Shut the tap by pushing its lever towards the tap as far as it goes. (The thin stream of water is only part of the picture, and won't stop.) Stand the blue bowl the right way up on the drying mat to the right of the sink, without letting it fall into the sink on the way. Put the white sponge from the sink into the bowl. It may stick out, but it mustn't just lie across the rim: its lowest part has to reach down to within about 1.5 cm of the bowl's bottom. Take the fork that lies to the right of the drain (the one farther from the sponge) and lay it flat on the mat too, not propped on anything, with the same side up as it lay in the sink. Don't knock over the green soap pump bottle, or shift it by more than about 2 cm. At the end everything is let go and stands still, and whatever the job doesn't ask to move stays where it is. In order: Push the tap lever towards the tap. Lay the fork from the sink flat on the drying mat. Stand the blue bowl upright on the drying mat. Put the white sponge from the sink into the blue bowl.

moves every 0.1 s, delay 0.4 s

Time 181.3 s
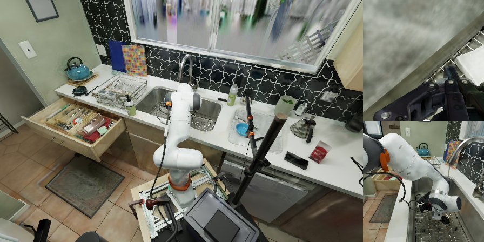C544 R465768515423557472465499594000e503648444

R507512510498504500500
R506512508497504500500
R505512506498504500500
R503510504
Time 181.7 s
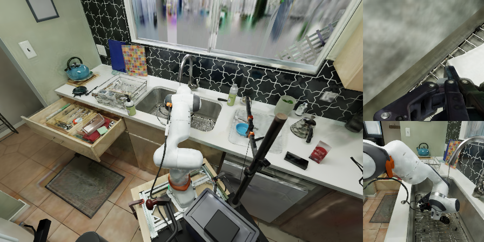C544 R463770517422556473466498594000e503653446

R501506503
R499502502
R499499502
R499498501
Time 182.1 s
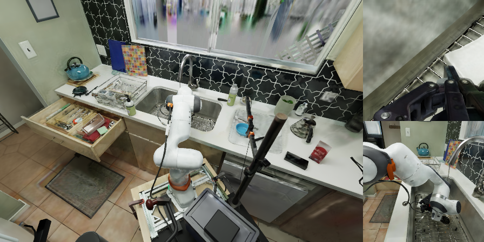C544 R465773518421555474469500595000e504655447

hold
R500499498
R500499497
R500499497
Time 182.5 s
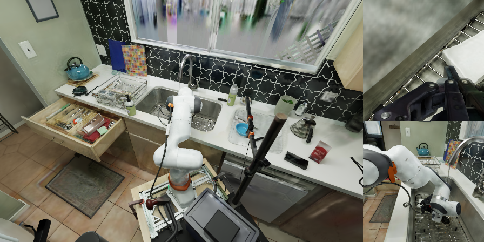C544 R464773519420555475470500595000e505656447

R500499497
R500499497
R500499497
R500499497
R500499497
R501499497
R501499498
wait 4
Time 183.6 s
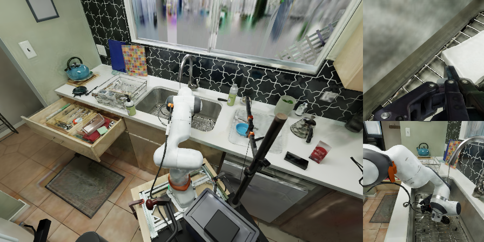C544 R464773519420555475470500595000e505656447

hold
hold
R495504504
R490507508
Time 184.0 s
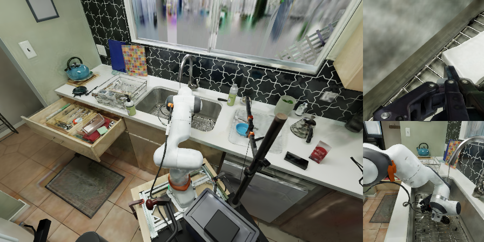C544 R464773519421556475470500595000e504655447

R490514509
R491520509
R495525509
R497528509
R498522509
R498515510
R496509515
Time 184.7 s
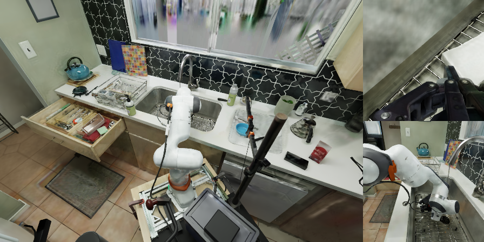C544 R462776519422557475469500595000e503657448

R494505520501500501500
R492505522
R491505523
R491506522499500500500
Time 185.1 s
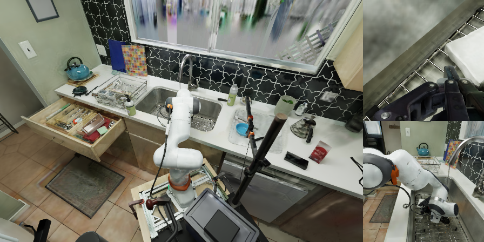C544 R462780519422557474469501595000e503660449

R491507522
R492507521
R493507521499500500500
R493506520
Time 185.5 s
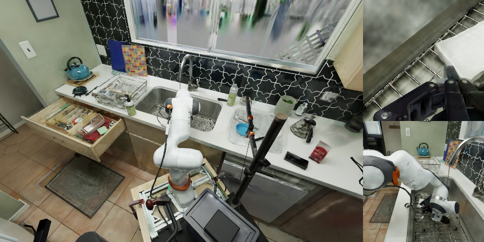C544 R461780523422558475469499595000e502662450

R493506519
R493506519498500500500
R493506519
R494506518498499500500
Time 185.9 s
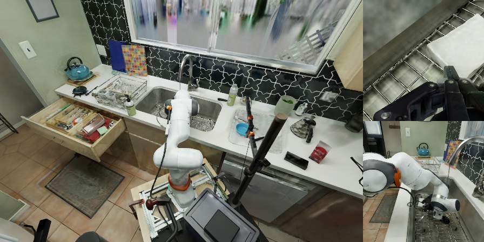C544 R459780528423559476470499595000e501665451

R494506518
R494506518
R494506518498499500500
R495506517
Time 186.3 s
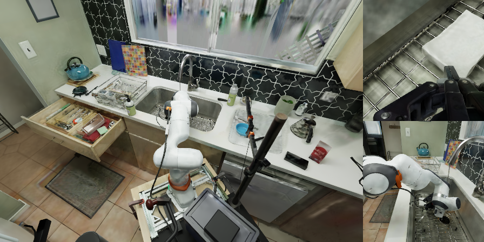C544 R457780533423560477471498596000e500668451

R495506517498499499500
R495506517
R495506517
R496507512
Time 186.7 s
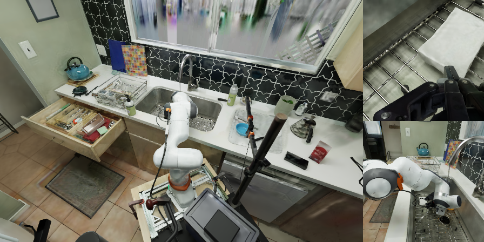C544 R455780537424561478470498595000e499673452

R499507508
R501496502
R503483497
R499479495498505501521
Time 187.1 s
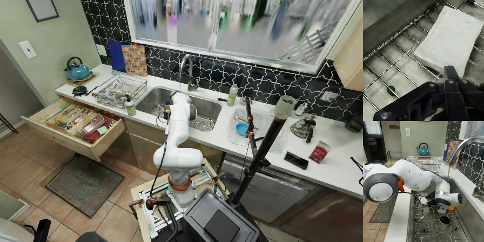C544 R453780542425562477470499595000e499677453

R496478491497511502521
R491483489497516503540
R486489486497519505533
R488493486497515504524
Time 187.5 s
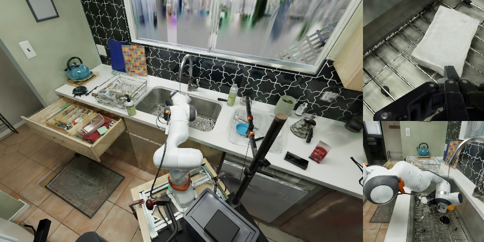C544 R453778543425562478470498595003e498676452

R488496485498514504539
R489496488499513504530
R489495490500513504521
R492495491500509504513
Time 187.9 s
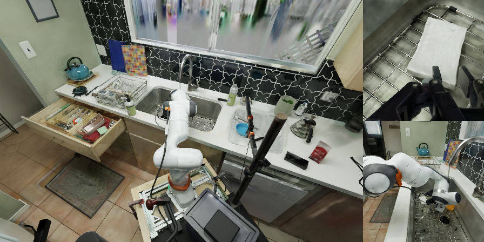C544 R450775542421561489486499599038e498666451

R492494492500509504525
R492494494500511504521
R491494495501512504521
R493494495501509503516
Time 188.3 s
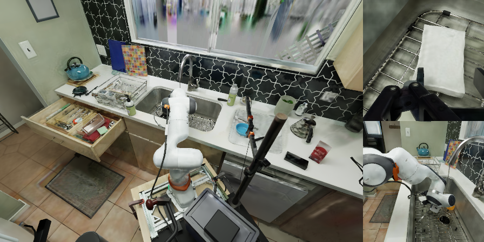C544 R448775540420559498498500600068e497659449

R495494495501505503507
R498494498501503503500
R499494500501502503500
R499495501501501503500
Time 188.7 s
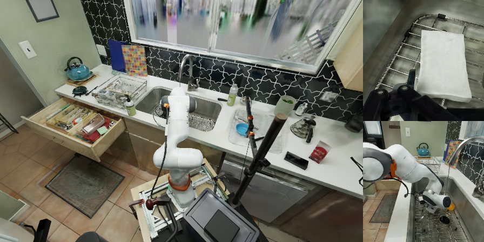C544 R445776539419558507509501600089e496655448

R498495502501501503500
R499496502
R499497501
hold
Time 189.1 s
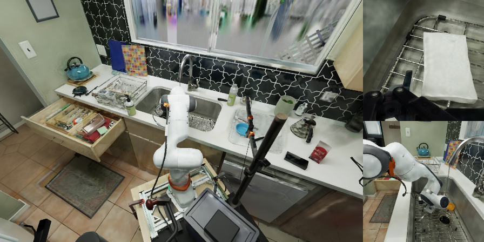C544 R445775538419558508510501599088e497653447

hold
hold
hold
hold
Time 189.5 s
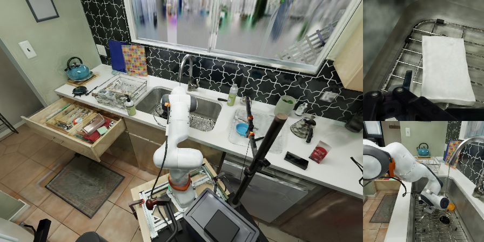C544 R445774538418556509511500599088e498653447

hold
hold
R496507501500501502500
R491512502501502504500
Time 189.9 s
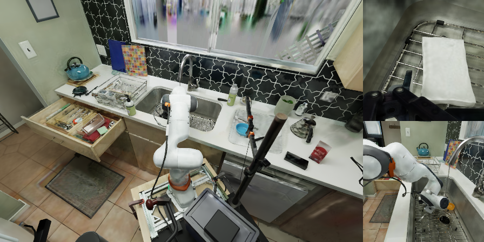C544 R445774538418556509511500599088e498653447

R492512502501501504500
R493517503
R495519504
R496519506
R496516508
R496515509
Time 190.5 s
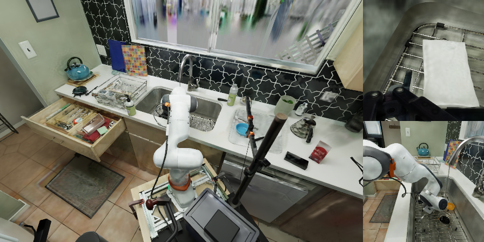C544 R443775537416554510512500599088e498654447

R496514510
R496515510
R496516510
R496515510
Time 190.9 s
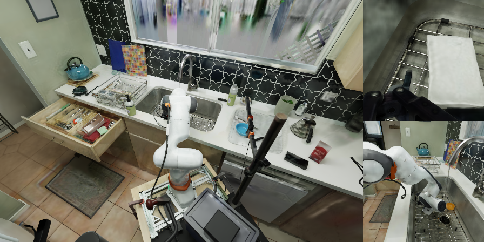C544 R442778536416554510512501599088e498656448

R497512510
R498510510
R498509509
R498508509
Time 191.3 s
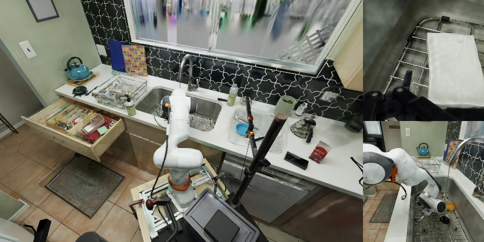C544 R441781536416554510512501599088e498658449

R498508508
R498508507
R499506505500500500460
R499503503500500500460
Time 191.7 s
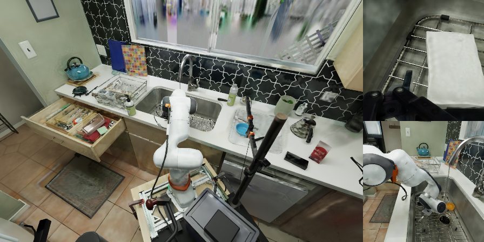C544 R441781537416553510512500599088e498659449

R499500502500500500460
R499498500500500500460
R499498499499500500460
R500499498499500500460
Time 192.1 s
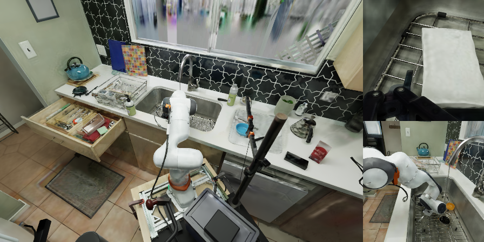C544 R441783539416553511512500599077e498661450

R500499498499500500460
R500499498499500500460
R500499498
R500499498
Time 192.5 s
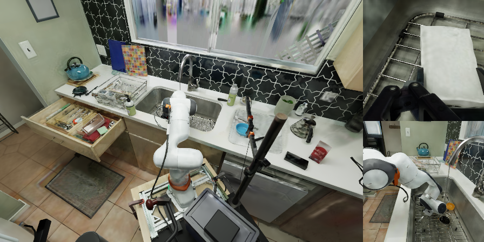C544 R440783539416553511512499599064e498662450

R501499498
R501499498
R501499498
R501499498
R501499498
R501499498
R501499498
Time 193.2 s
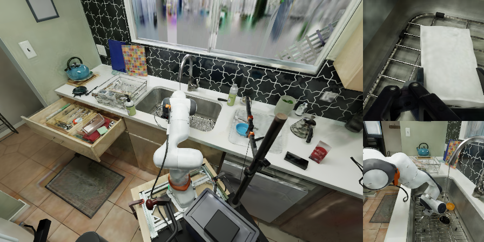C544 R440783539416553511513500599064e498662450

R501499498
R501499498
R501499498
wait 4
R505487498
R511476498
R525464492498501495490
R538457487495502490490
R553454477491504484490
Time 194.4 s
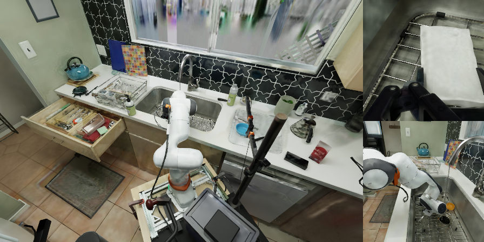C544 R441783539416553510513501599064e498660449

R563453469489505479490
R567454462487507475490
R567455460487508473490
R566455459487509472490
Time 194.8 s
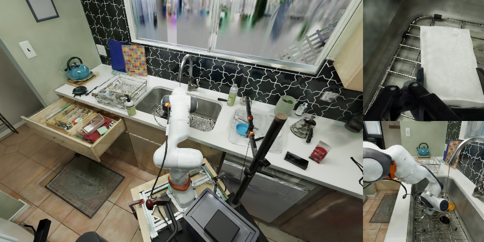C544 R450773538420559510514503599064e498650445

R564456460487509473490
R564456461487509473490
R564457463488508473490
R564457464488508473490
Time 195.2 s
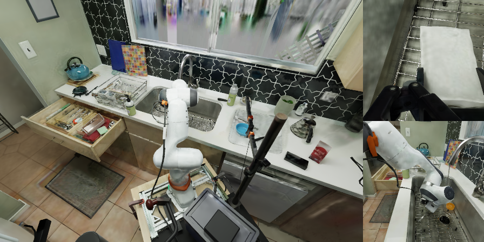C544 R473759528438578504523513596064e497633434

R563456465488508473490
R564456467487508473490
R564456470487507473490
R565457473486507472490
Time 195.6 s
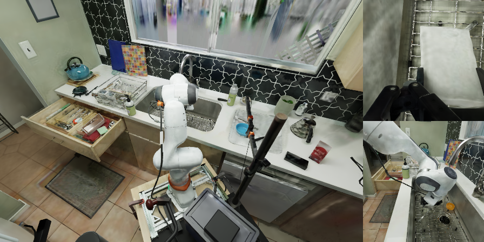C544 R495746516463593496536519591064e495620421

R566457476486506471490
R566456479485506470490
R567455482484506469490
R567454484484505469490
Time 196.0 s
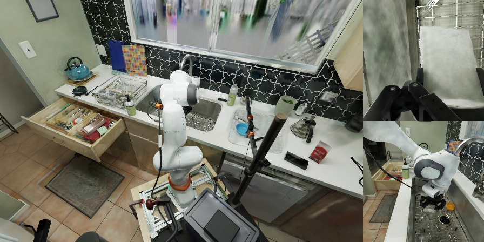C544 R517733504489598483550520584064e495614412

R567454486483504469490
R567455486483504470490
R567456487482504471490
R568459487482503472490
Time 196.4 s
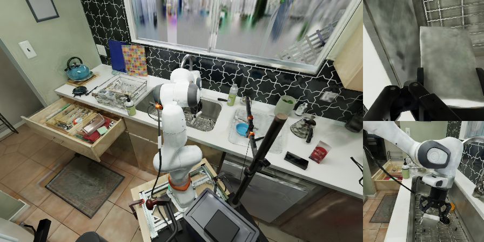C544 R541718491520591463564517575064e495612410

R569461487483502473490
R570466487484502476490
R571470486485502478490
R574478486486501481490
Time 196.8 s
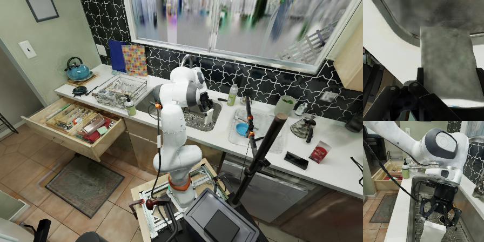C544 R560706481538576447572512569064e495613412

R576486487488501483490
R577498490490501487490
R577508494492500489490
R566512502494498492490
